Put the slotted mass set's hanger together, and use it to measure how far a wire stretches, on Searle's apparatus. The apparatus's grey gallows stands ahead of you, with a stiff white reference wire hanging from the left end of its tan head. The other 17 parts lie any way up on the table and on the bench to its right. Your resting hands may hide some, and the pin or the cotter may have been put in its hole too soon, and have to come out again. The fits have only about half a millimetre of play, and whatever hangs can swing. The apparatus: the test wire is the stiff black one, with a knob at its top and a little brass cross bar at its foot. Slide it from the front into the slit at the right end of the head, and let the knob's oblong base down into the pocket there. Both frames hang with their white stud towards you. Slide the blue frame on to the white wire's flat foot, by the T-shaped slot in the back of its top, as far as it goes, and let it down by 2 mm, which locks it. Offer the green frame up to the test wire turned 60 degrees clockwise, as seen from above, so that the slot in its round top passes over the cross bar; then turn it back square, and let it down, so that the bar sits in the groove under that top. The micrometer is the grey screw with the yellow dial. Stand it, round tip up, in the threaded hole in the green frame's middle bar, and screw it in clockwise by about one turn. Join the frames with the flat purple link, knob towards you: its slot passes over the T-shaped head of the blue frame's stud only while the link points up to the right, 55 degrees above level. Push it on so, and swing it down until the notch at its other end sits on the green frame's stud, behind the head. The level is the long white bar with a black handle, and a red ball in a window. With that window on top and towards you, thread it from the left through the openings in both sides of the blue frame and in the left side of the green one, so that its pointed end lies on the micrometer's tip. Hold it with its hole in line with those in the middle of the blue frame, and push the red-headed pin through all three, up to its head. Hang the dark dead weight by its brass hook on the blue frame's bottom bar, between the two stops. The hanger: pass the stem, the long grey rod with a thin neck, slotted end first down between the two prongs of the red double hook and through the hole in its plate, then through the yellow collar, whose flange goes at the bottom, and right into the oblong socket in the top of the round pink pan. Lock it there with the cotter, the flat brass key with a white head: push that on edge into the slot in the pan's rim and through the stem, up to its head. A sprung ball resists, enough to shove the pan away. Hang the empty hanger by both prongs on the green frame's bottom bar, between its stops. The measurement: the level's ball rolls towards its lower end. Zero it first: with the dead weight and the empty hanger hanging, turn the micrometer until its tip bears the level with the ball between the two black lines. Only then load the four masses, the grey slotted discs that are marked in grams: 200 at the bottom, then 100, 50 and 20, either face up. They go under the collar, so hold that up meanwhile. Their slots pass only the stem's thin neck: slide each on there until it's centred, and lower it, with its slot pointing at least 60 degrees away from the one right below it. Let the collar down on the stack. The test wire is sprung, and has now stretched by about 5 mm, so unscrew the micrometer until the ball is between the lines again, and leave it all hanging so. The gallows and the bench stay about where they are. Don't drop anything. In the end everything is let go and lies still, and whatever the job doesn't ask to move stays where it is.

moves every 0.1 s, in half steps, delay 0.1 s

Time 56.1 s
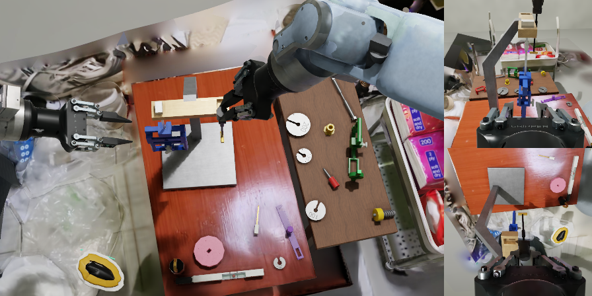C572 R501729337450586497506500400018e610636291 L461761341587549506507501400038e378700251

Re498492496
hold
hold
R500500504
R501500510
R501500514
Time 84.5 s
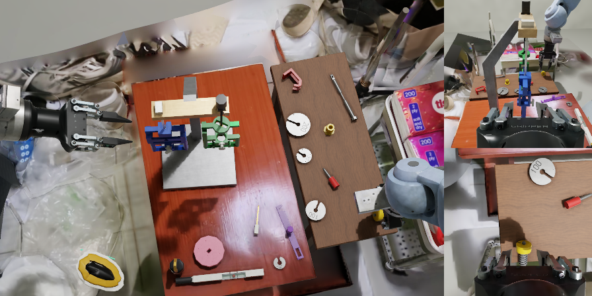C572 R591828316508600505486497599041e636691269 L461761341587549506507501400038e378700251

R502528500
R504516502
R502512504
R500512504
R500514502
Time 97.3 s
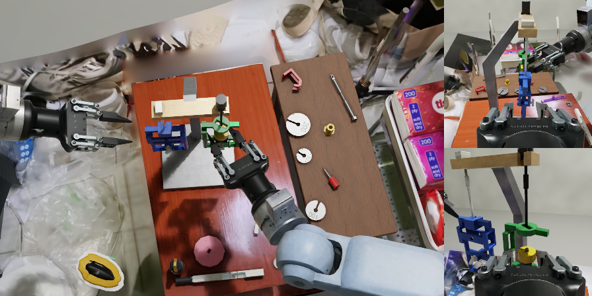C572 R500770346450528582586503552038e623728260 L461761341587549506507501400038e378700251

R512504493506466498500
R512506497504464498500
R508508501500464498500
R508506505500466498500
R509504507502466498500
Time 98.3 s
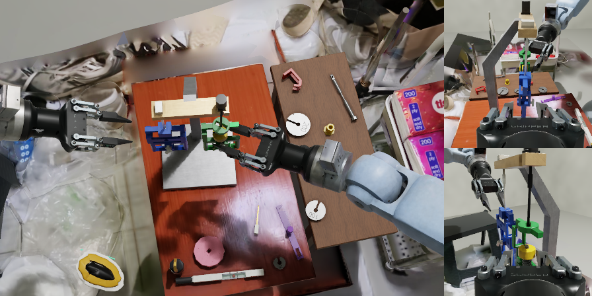C572 R500770343409526533534501594038e631712264 L461761341587549506507501400038e378700251

R509504511500466498500
R507504514500466498500
R507506512502466500500
R507508510502466500500
R509508509500466498500
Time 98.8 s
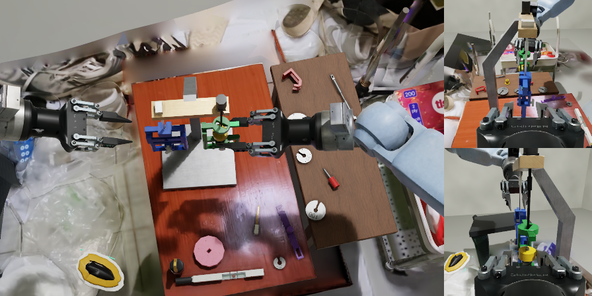C572 R500769342403525501501501600038e623715275 L461761341587549506507501400038e378700251

R507506512500466498500
R507506512500466498500e434520559
R507508512500472498500e440514551
R505506514502478500500
R507506512502488498500
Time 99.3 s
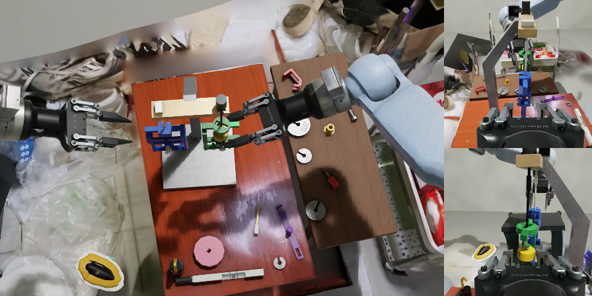C572 R500770342408525471470500595038e610718288 L461761341587549506507501400038e378700251

R505508508
R506508502498502498462
R504506498498500500462
R502506498500500500473
R502506498500500498473
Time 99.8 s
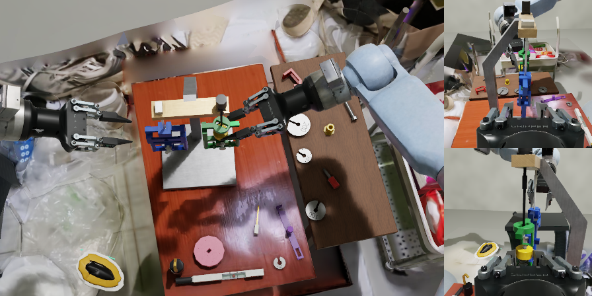C572 R501770344409526468467500595028e607718291 L461761341587549506507501400038e378700251

R502506498500500498473
R502506498
R504506498
R504506498
R502506498
R502506498
R502506498
R502506498
R502506498
R502504498
R502504498
R502504498
R502504500
R502504500
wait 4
R502502500500510500490
R500502500500518500490
R502502494498526500490
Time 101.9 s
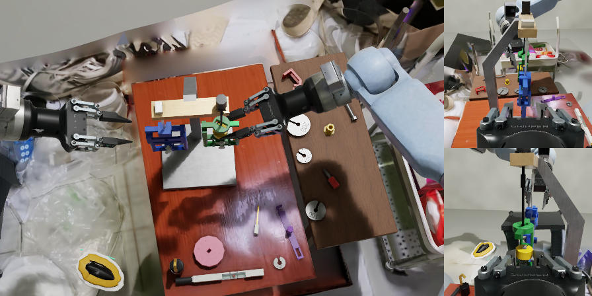C572 R501770344407526473472500596028e609718289 L461761341587549506507501400038e378700251

R498498494498534500490
R499498490500536500490
R497498488500534500490
R495498486498534500490
R495498488498534502490
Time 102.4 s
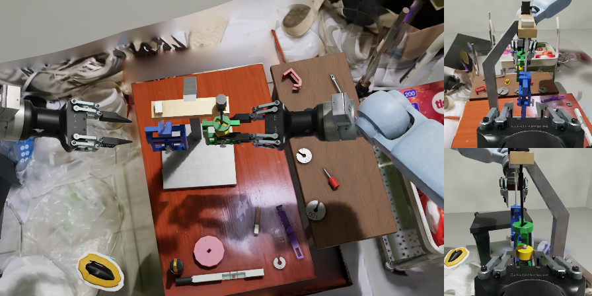C572 R501771346404526504504500600028e623716275 L461761341587549506507501400038e378700251

R495500488498534502490
R495500490498536500490
R497500490498536500490
R497500488498534500490
R497500490498534500490
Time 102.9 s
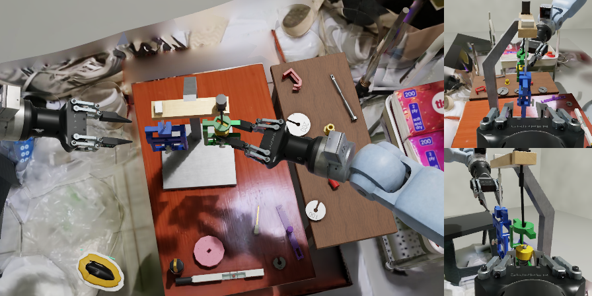C572 R502771346410526536538500593028e631714263 L461761341587549506507501400038e378700251

R497500492498536500490e503520464
R497500492496536500490e497528464
R495500490496536502490
R495500492498536500490
R495502492498536500490
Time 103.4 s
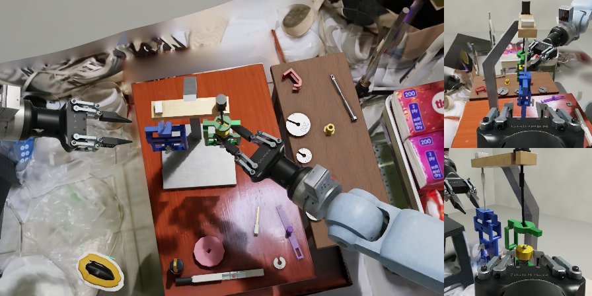C572 R502770346428526564566500575028e630719256 L461761341587549506507501400038e378700251

R495502492498536502490
R495504492496536502490
R495504492496528502490
R496504494496522500490
R500504496498512500490
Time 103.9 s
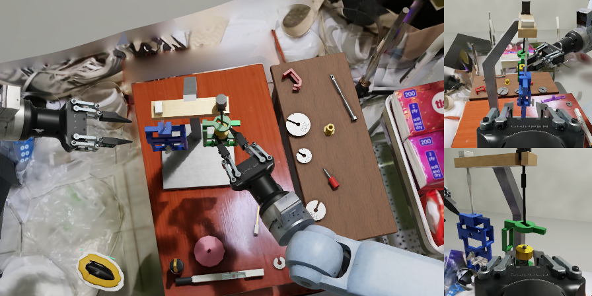C572 R502770346450526583586500551028e623731253 L461761341587549506507501400038e378700251

R498504496e493512488
R502504500498500500514
R502504502498500500511
R502504502498502500509
hold
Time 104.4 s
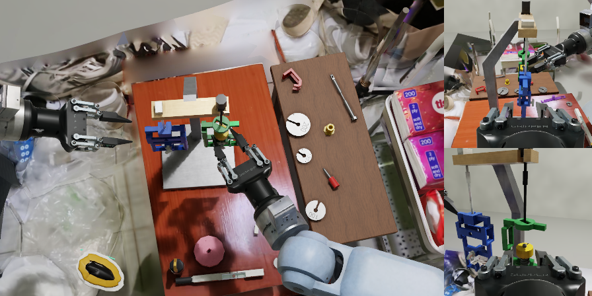C572 R502771345453526584587501549037e621734251 L461761341587549506507501400038e378700251

R500496502
R500496502
R500496502
R500496502
R500496502
R500496502
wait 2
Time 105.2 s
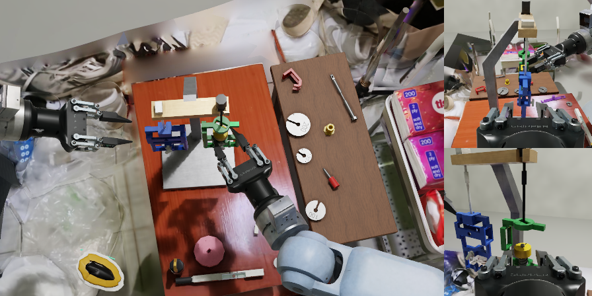C572 R502771345453526584588501548037e621733251 L461761341587549506507501400038e378700251

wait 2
R498500500500490500500
R496500500500480500500
R500498504502472498500
R500500504502466498500
R505500508502464498500
R509502509502466498500
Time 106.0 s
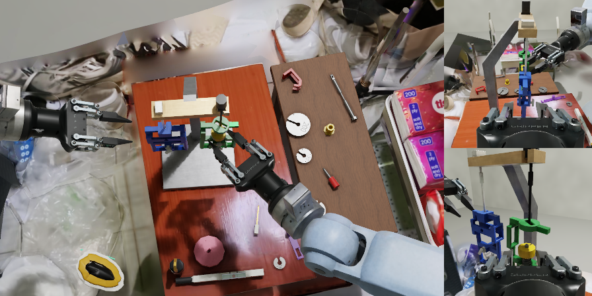C572 R500771344434527570573502568037e627725254 L461761341587549506507501400038e378700251

R509502509502466500500
R509502507502464500500
R511502509502466498500
R511502511502466498500e497494516
R509502511502466498500e490504521
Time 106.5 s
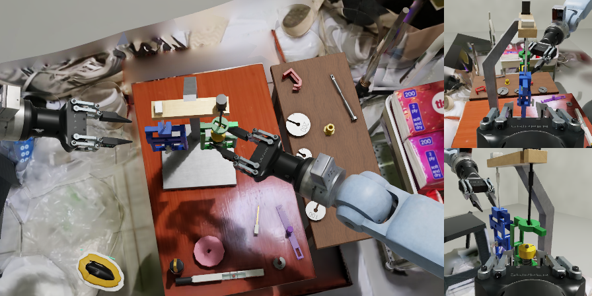C572 R499771343414526544546502589037e631717259 L461761341587549506507501400038e378700251

R509504513502466500500
R509502511502464500500
R509504513502466498500
R509504511502466498500
R507506508500466500500
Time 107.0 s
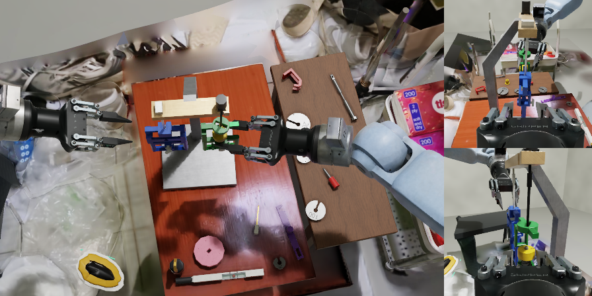C572 R499770343404526513514501599037e626718267 L461761341587549506507501400038e378700251

R509508511500466498500
R507506512500466498500
R507504514502466498500
R507506512502466498500
R509508511502472498500
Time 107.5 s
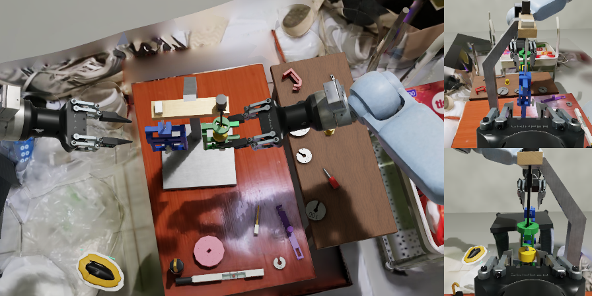C572 R499770342405525480480501598037e614721281 L461761341587549506507501400038e378700251

R507508512500478498500
R509508507500490498500
R505504508
R506504504500500500463
R504504500500500500463
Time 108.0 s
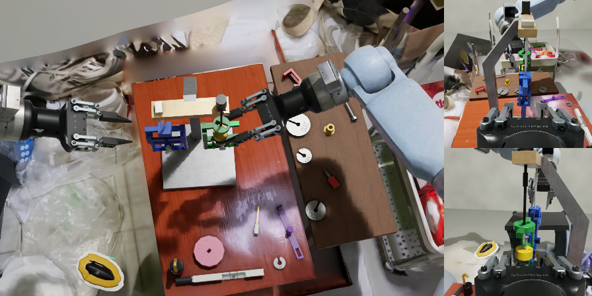C572 R500771343409526469468500595033e605722289 L461761341587549506507501400038e378700251

R502504500500500498473
R502504500500500498473
R502504500500500500473
R502504500
R504504500
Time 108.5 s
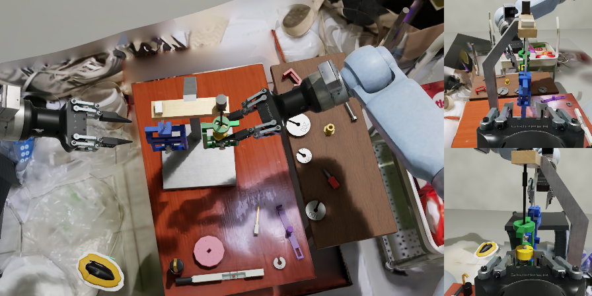C572 R500771343409526469468500595028e606722289 L461761341587549506507501400038e378700251

R504504500
R504504500
R502504498
R502504498
R502504498
R502504498
R502504498
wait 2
R502502500500508498490
R502502502500518498490
R502502498500528500490
R498500494500534500490
R497500490498534500490
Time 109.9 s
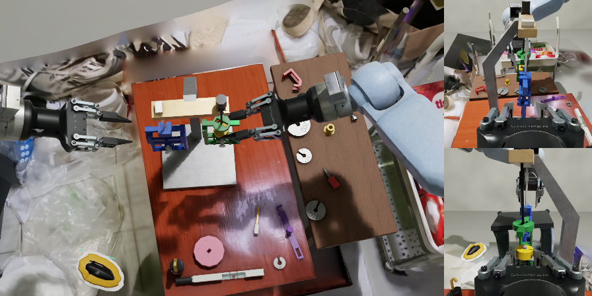C572 R500771345405526485484500599028e613721282 L461761341587549506507501400038e378700251

R497500488498534500490
R497500490500536500490
R497500492500536500490
R495498490498534500490
R495500490498534500490
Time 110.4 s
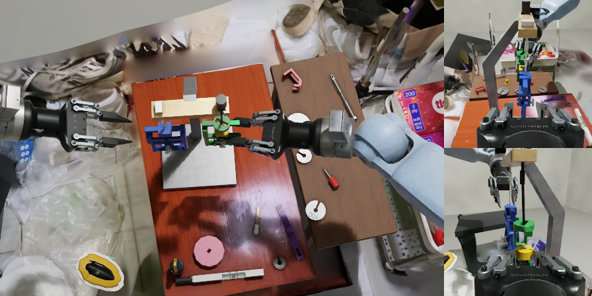C572 R501771346405526517518500598028e626719267 L461761341587549506507501400038e378700251

R497500492498536500490
R497500492498536500490
R497500492498534500490
R497500492498534500490
R498502494498536500490e495526462
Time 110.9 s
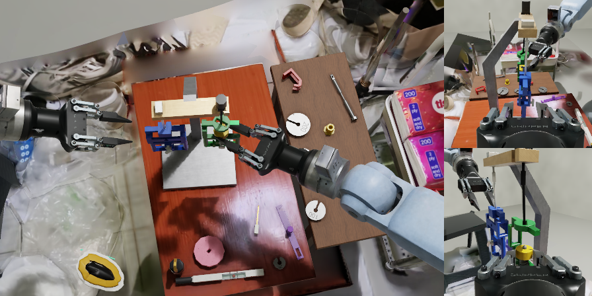C572 R501771346416526548550500587028e630719257 L461761341587549506507501400038e378700251

R497502492498536500490e487536463
R495502492498536500490
R498502496498536500490
R496502494498536502490
R496502494498536500490
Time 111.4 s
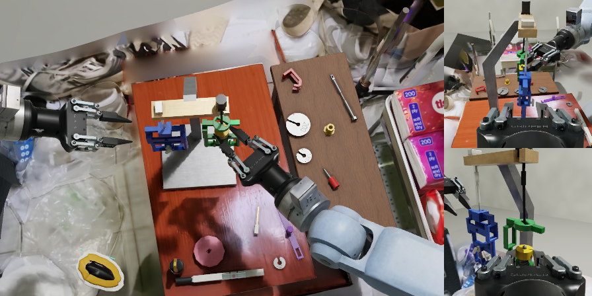C572 R502771346437526574576500565028e626727250 L461761341587549506507501400038e378700251

R495504492498528500490
R496504494498522502490
R500504498498512500490
R496504496
R502504500498500500514e497504492
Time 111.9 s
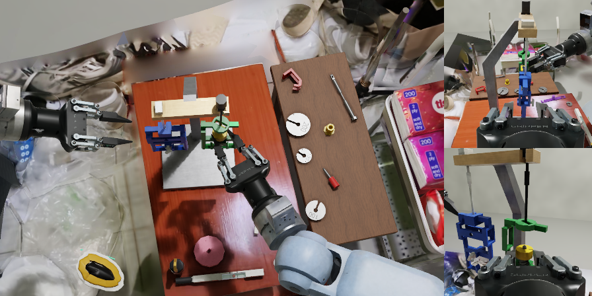C572 R501771345453526584587501549028e619737246 L461761341587549506507501400038e378700251

R502504502498500500511
R502504502500500500509
R500498504
hold
hold
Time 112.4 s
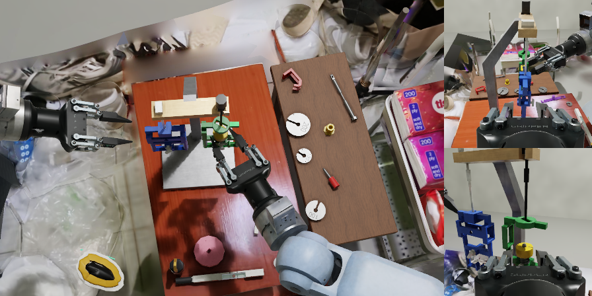C572 R501772345453526584587501549038e619737246 L461761341587549506507501400038e378700251

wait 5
R500498500500492500500
R500498500500482500500
R506498504500474498500
R504498504500468498500
R506498506502464498500
R508500505502464498500
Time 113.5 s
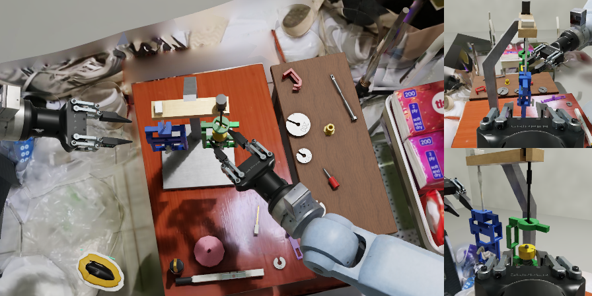C572 R500771344434526571574502568038e626728249 L461761341587549506507501400038e378700251

R511502507502466498500
R507502508502466498500
R509504507502466498500e503486518
R509504507500466498500e497494520
R509504509500468498500
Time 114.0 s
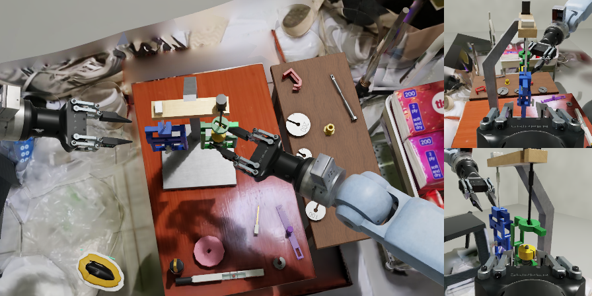C572 R500772343413526542544501590038e629721256 L461761341587549506507501400038e378700251

R507500512502466500500
R507502510502466500500
R509506509500468498500
R505506508500466498500
R505504510500466500500
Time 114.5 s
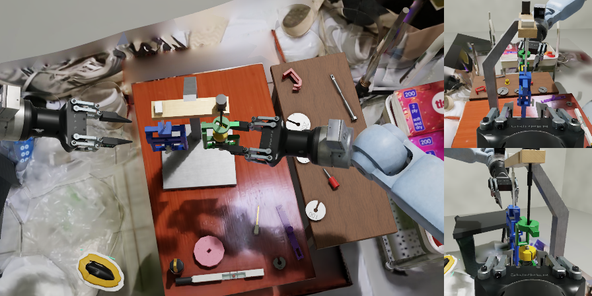C572 R500771343404526514515501599038e626721264 L461761341587549506507501400038e378700251

R507506510500474500500
R507508510500480498500
R502508506500490498500
R500504506
R502506500500500498462
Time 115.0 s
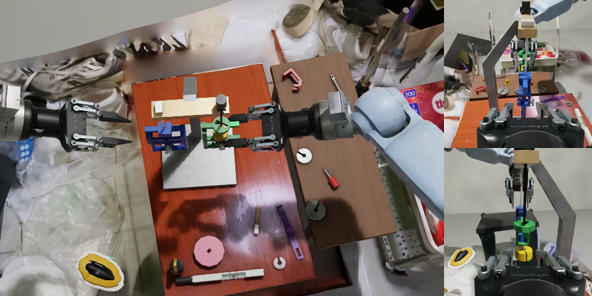C572 R500771344403526496496500600038e619723273 L461761341587549506507501400038e378700251

R502504498500500500462
R502504498500500500473
R502504498500500500473
R502504498498500498473
R502504500498510498490
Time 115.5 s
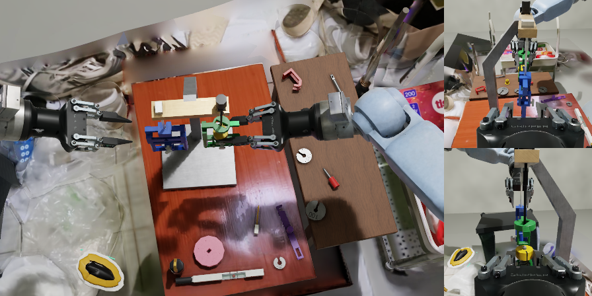C572 R500771344403526496496500600028e619723273 L461761341587549506507501400038e378700251

R500504500500518498490
R499504492500526500490
R499504490498532500490e532502440
R499504486498534500490e529502438
R497504488498534500490
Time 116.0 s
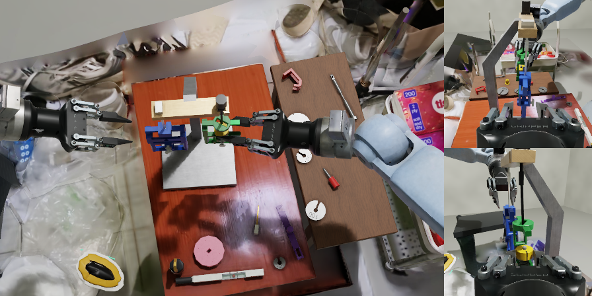C572 R501771346405525519519500598028e625723264 L461761341587549506507501400038e378700251

R497504488498534498490
R497504488498534498490
R499504488498534500490
R497504488498534500490
R497504488498534498490
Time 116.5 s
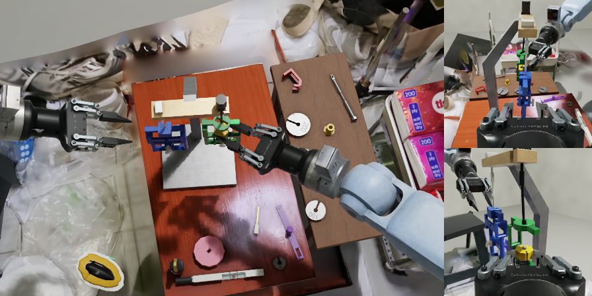C572 R501771346416525549550500586028e629723253 L461761341587549506507501400038e378700251

R495504488498534500490
R495504490498534500490e477542460
R497504490498536500490e469550458
R499504490498536500490
R497506490498534500490
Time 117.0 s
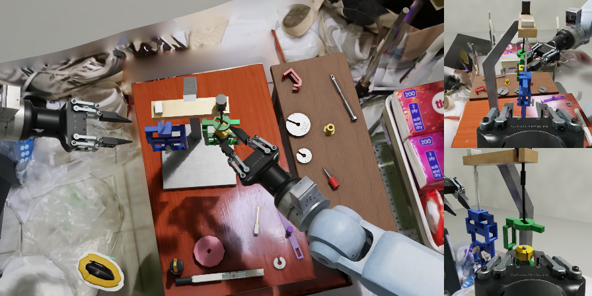C572 R502771347438526574576500565028e624732244 L461761341587549506507501400038e378700251

R495506490498528502490
R495506490498520502490
R498504494498510500490
R498504494
R500504496498500498514
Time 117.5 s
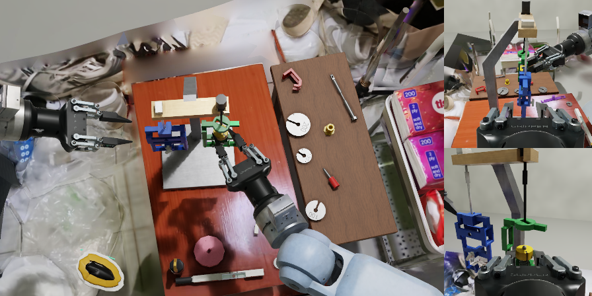C572 R501771346452525584587501549028e616740239 L461761341587549506507501400038e378700251

R500504496498500498511
R500504498500500500509
hold
R500504496
R498502496
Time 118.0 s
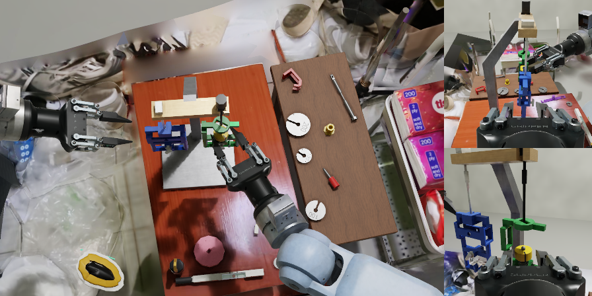C572 R502771346452526584587501549038e617740239 L461761341587549506507501400038e378700251

R498502496
R498502496
R498502496
R498502496
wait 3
R504498496500494500500
R507498491500488500500
R517494489500480500500
R519492487500474500500
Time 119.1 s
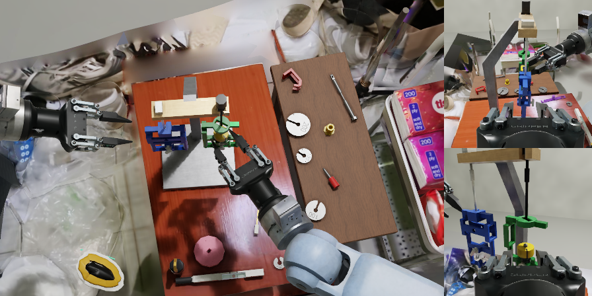C572 R502772344446526580583501555038e620736240 L461761341587549506507501400038e378700251

R525490488502468500500
R527488488502464500500
R538496493502464496500
R540502493502464494500
R545524489499468486489
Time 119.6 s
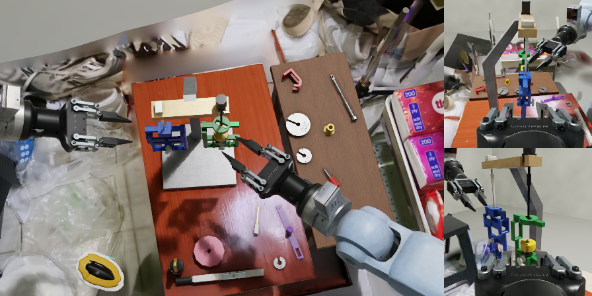C572 R507770338424527559561502579038e633720243 L461761341587549506507501400038e378700251

R549544486498472478489
R547552481498474474492e514470505
R548556476498474474500e510478505
R531532490499484486500
R534532494499484484500
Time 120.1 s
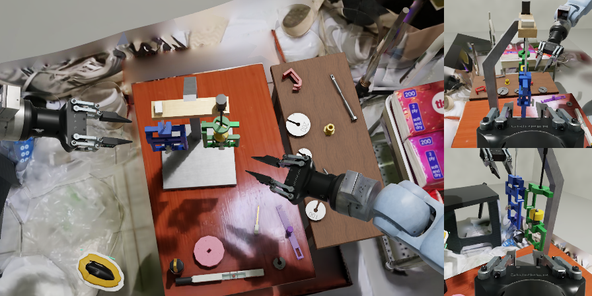C572 R516781332417542537539494592028e638710246 L461761341587549506507501400038e378700251

R537544479498476478500
R531532492501486484500
R529532490499486486500
R536546477496476478500
R531532492499484484500
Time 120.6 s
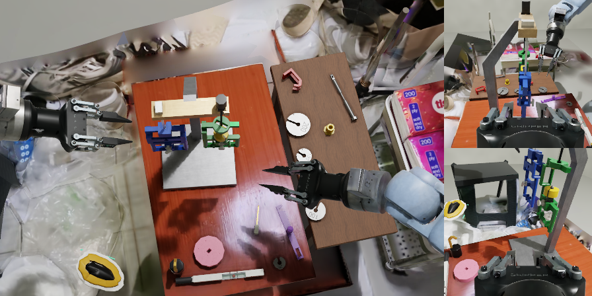C572 R523791326419555522520491598028e638708248 L461761341587549506507501400038e378700251

R531530492501484486500
R538546475499476480500
R527532490499486486500
R527530492499484484500
R536544477496474478500
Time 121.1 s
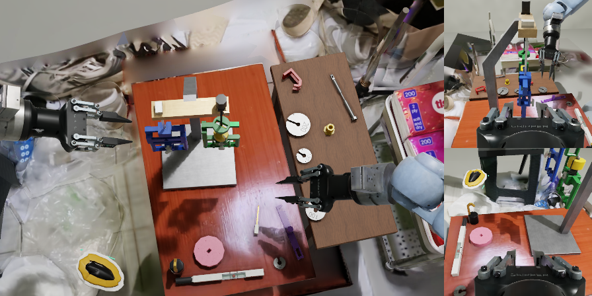C572 R531800321426567508502490600028e637708251 L461761341587549506507501400038e378700251

R527528492499486486500
R527530490499486486500
R538546475496476478500
R525530488499484486500
R525530490499484486500
